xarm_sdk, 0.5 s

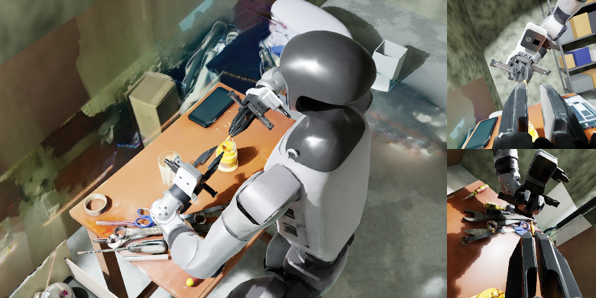R 218 -60 156, -4 99 -16, 75 13 65, 2. L 210 8 155, -11 -94 32, -94 0 -33, 12. Camera -278 606 1049, 41 -52 -75, -79 -61 -1
right.set_servo_cartesian([217.7, -59.6, 155.7, 104.0, -47.9, 171.6])
right.set_gripper_position(24)
left.set_servo_cartesian([210.1, 7.6, 154.6, -46.0, -62.7, 132.6])
left.set_gripper_position(125)

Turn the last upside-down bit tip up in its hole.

right.set_servo_cartesian([211.9, -58.5, 156.6, 94.6, -50.6, 177.6])
right.set_gripper_position(0)
left.set_servo_cartesian([211.8, 0.8, 156.0, -46.7, -62.4, 133.4])
left.set_gripper_position(120)
